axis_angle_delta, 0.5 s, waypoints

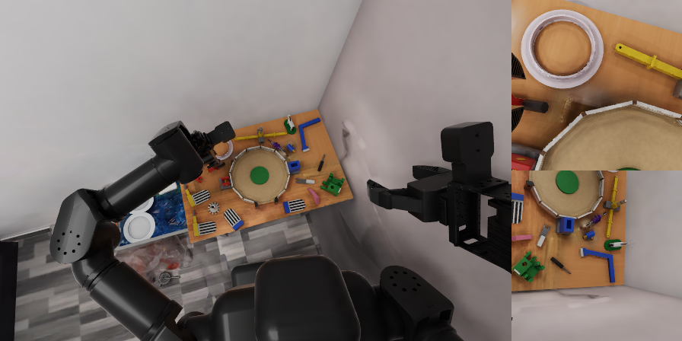R 266 -236 424, 55 9 -83, 14 -99 -1, 94. L 500 163 94, 19 -16 -97, -93 -34 -13, 23. Camera 163 52 908, 31 -4 -95, -15 -99 -1

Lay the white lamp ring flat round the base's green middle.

left position: 3.9 -1.6 -1.8; rotation: 0.50 0.41 -0.76 20.5; gripper: 2.2
